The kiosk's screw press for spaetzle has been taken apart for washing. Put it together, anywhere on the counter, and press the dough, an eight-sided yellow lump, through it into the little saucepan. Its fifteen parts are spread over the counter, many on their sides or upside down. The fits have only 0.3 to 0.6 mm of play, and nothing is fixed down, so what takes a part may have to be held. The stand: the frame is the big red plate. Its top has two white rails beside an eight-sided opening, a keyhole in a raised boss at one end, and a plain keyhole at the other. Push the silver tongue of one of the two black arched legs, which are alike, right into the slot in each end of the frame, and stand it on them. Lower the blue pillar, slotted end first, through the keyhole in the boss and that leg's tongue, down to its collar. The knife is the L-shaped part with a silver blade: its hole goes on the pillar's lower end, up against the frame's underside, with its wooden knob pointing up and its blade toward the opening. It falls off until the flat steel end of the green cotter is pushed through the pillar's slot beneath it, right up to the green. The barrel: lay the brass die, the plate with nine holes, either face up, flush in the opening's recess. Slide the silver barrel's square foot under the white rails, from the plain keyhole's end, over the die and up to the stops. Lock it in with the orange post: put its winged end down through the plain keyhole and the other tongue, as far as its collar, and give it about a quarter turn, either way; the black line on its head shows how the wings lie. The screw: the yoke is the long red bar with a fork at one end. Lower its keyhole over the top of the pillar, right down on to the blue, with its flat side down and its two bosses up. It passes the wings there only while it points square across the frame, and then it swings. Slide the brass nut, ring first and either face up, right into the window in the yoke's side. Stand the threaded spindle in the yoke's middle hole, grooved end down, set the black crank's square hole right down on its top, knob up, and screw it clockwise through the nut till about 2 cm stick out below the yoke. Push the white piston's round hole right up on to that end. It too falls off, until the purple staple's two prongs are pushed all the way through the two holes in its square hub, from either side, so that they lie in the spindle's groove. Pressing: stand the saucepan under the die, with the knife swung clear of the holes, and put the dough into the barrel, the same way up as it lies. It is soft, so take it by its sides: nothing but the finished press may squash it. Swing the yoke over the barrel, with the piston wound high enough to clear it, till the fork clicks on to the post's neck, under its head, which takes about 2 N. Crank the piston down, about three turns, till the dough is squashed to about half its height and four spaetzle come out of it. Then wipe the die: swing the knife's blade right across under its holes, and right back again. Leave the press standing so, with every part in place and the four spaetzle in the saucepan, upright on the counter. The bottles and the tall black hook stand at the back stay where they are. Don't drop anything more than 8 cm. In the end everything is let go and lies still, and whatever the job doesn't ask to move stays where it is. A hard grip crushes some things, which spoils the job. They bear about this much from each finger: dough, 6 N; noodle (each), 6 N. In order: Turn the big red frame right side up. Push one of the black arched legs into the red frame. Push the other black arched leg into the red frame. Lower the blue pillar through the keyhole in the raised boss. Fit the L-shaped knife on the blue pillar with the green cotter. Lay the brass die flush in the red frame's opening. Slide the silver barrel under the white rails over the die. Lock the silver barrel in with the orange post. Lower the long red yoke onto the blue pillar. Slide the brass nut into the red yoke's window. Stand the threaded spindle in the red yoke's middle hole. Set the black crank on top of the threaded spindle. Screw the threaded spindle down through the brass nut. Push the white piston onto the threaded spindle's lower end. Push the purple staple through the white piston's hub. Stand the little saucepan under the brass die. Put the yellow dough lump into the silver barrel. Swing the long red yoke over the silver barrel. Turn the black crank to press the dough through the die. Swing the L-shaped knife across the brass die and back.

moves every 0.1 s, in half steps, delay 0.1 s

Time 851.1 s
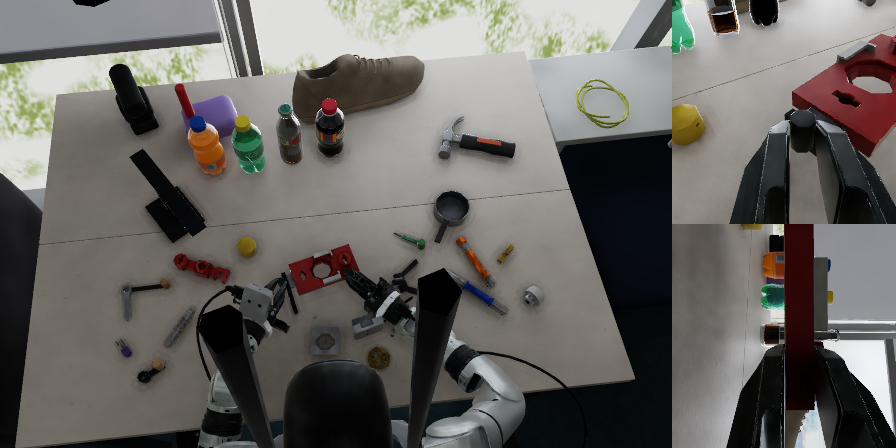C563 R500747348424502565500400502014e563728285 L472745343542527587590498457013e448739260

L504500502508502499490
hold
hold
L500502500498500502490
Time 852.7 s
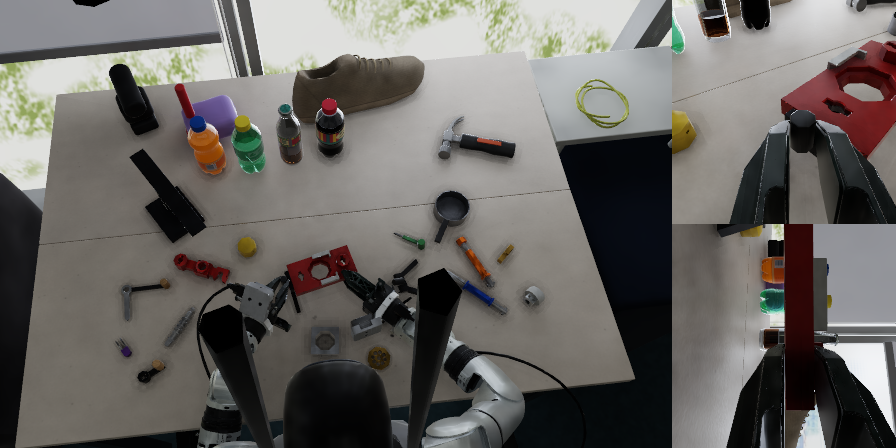C563 R500747348424501565500400502014e563728285 L472745344542526587590497457013e448739261

hold
hold
hold
hold
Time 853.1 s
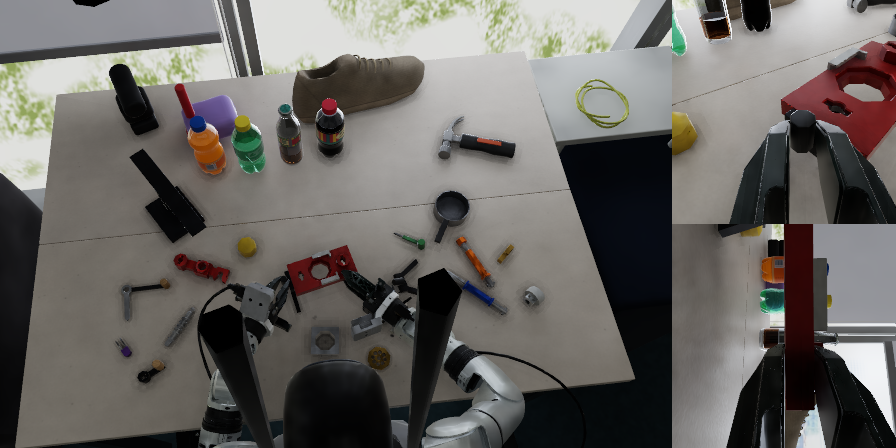C563 R500747348424501565500400502014e562728285 L472745344542526587590497457013e448739260

R500502500500500500514
R500500500500500500512
R502502502500502500509
R511504511500506496500
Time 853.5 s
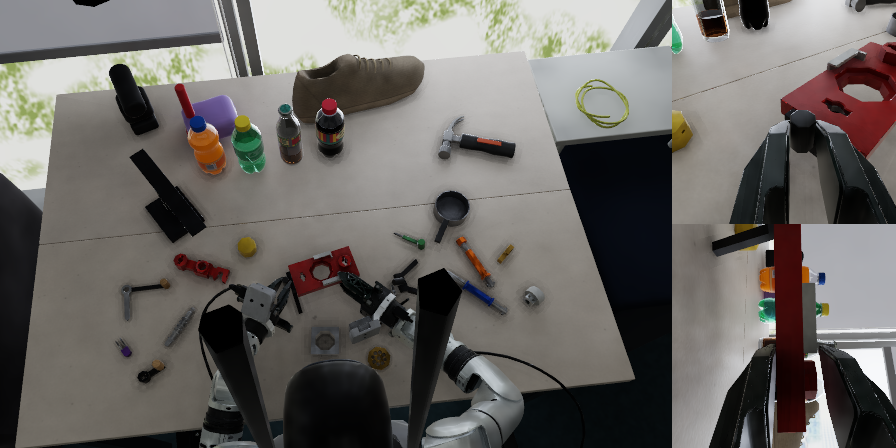C563 R497746346421500562503400503024e562728285 L474745344543526586590496456013e449740260

R515504513500508496500 L494498502
R513506511500506496500 L494498502
R522502502 L496498502
R529502490 L496498502
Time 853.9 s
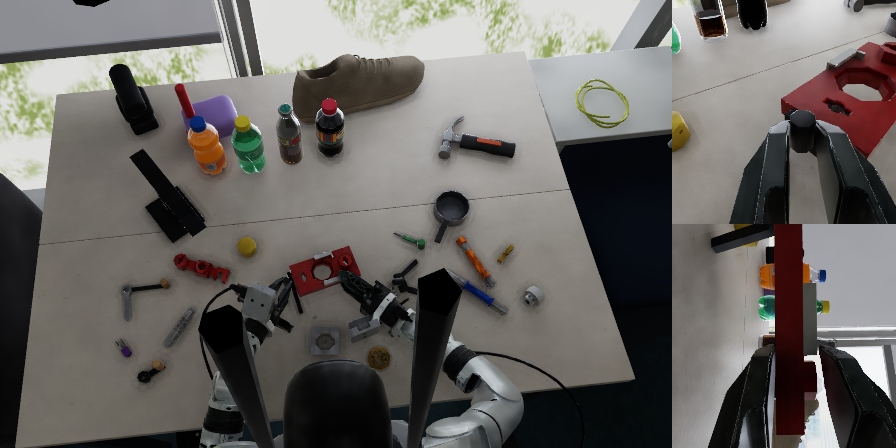C563 R499746347423501564501400502024e563728284 L474745344543526586590496456013e449740260

R532498478 L496498502
R528498472
R534496468494504500500
R541494467488508499500
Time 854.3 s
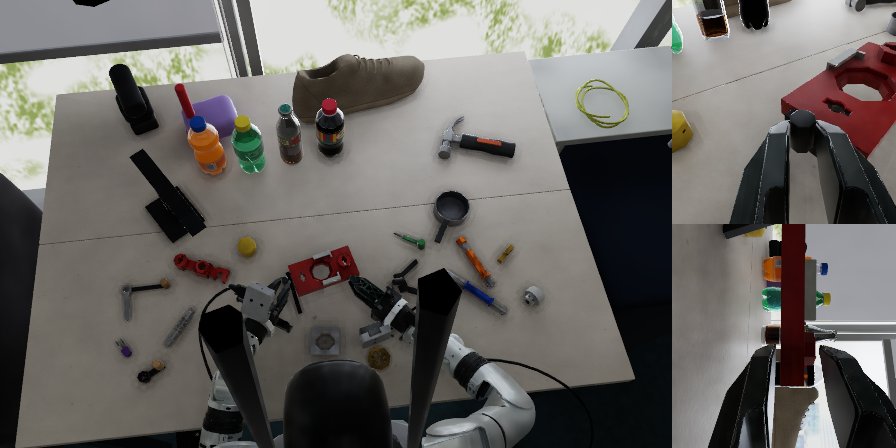C563 R505747343424502564500400503024e568726280 L473745344543526587590497457013e449739260

R554486472468520494500
R564478479452532492500
R565470487440542492507
R563468493434546491507
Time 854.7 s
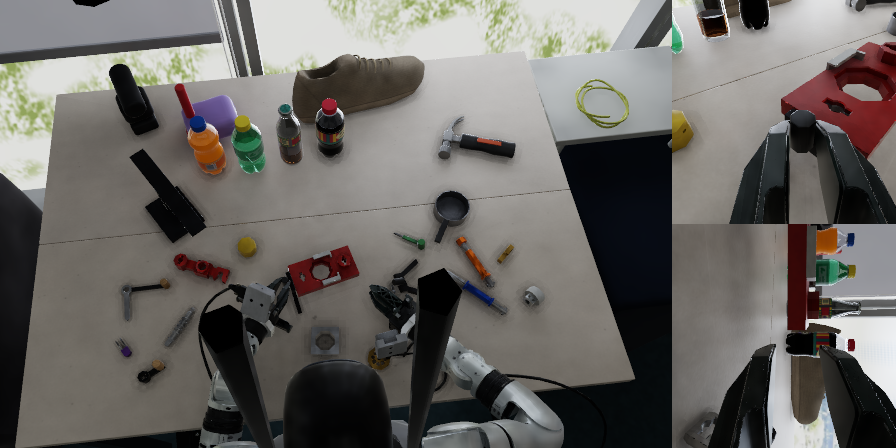C563 R517744339439528574495405531028e575720273 L473745344543526587590497457013e449739260

R562474499431548489508
R562484499427550487500
R550502504433546487500
R542522505439540487500
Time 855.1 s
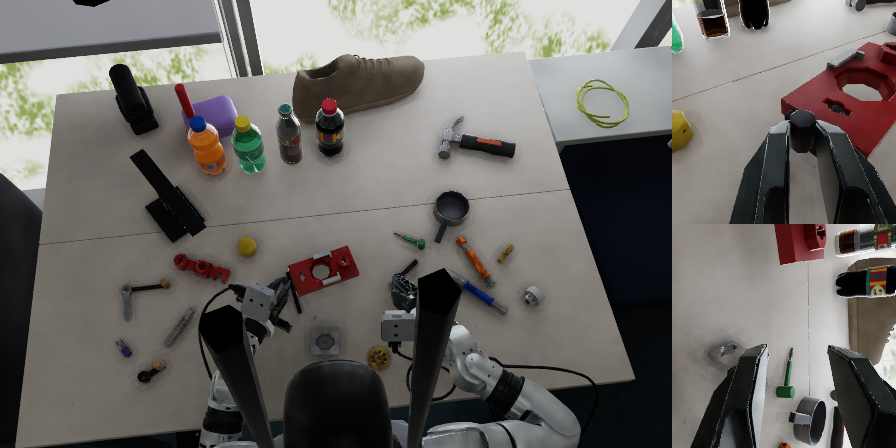C563 R525740340460556572500421562034e577716275 L473745344543526587590497457013e449739260

R528538504457528491500
R518544501468518494500
R512534499482510497500
R508518501492506497500
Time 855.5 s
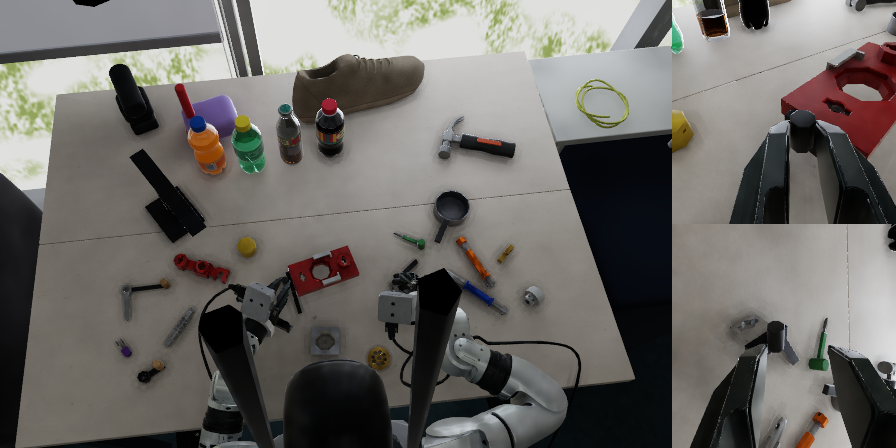C563 R528745341470571564506435575034e574715283 L473745344543526587590497457013e449739260

R504510498
R502506498
hold
hold
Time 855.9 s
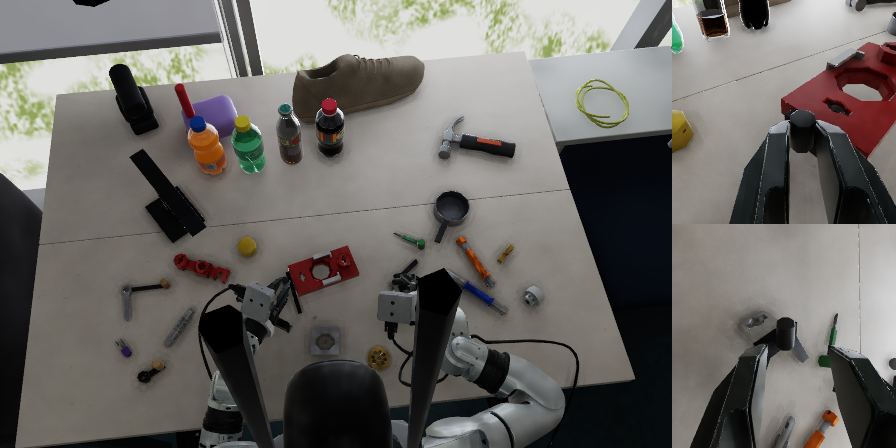C563 R529746341471572563507436576034e574716283 L473745344543526587590497457013e449739260

hold
hold
hold
R500510504
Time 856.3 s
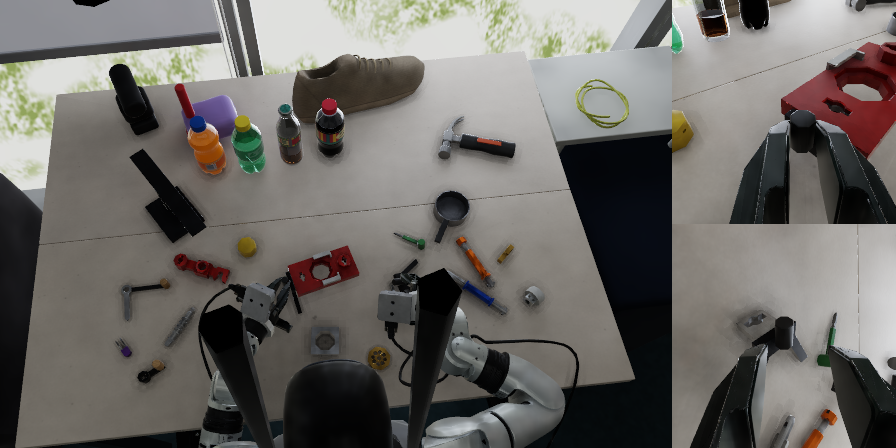C563 R529746341472572564507435576034e574716283 L473745344543526587590497457013e449739260

R499520508
R497528512498500500500
R499528512
R499524510
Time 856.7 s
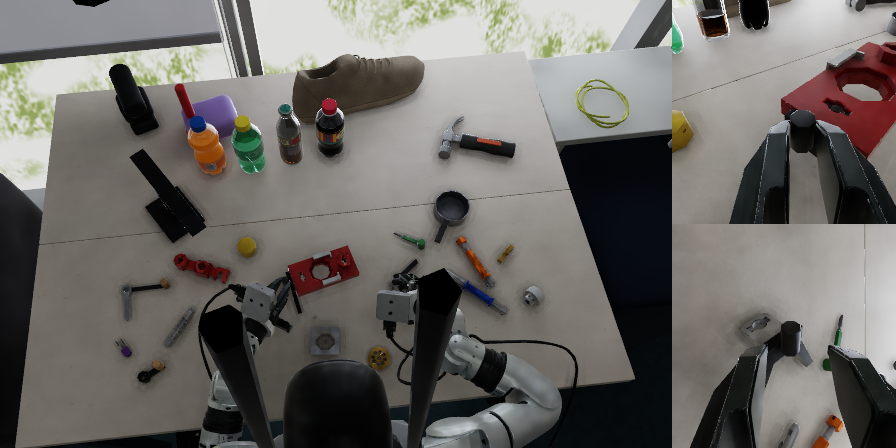C563 R528750343472573562507437577034e573717283 L473745344543526587590497457013e449739260

R497516512
R497514512
R495512512
R497506510
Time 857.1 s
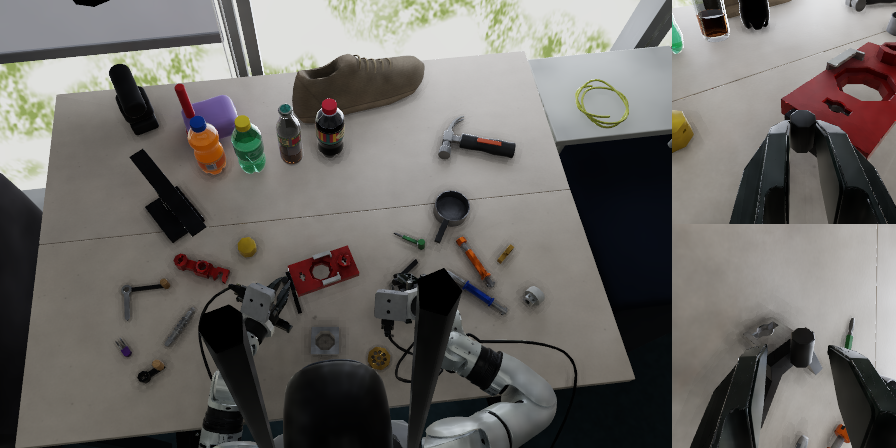C563 R528753344472573562507437577034e572719284 L473745344543526587590497457013e449739260

R495504510
R497504512
R497502510500500500466
R500500506500500500466
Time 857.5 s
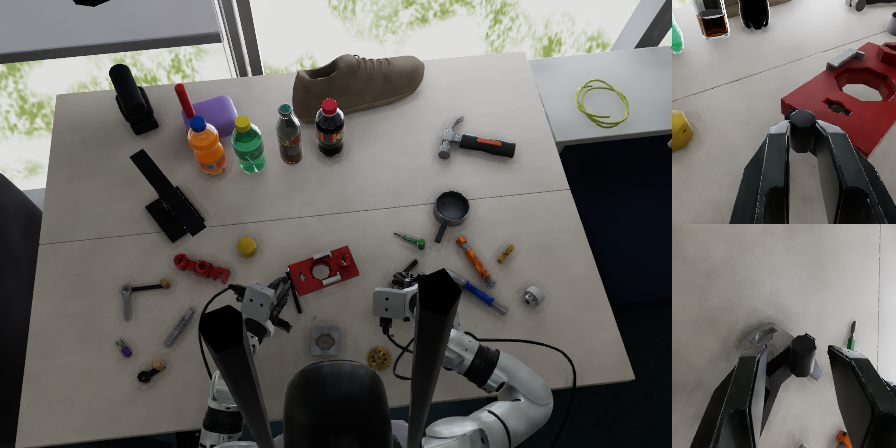C563 R527754345472573562507437577022e571719285 L473745344543526587590497457013e449739260

R498498502500500500479
R498500500500500500489
R498500500500500500489
R498500500500500500489
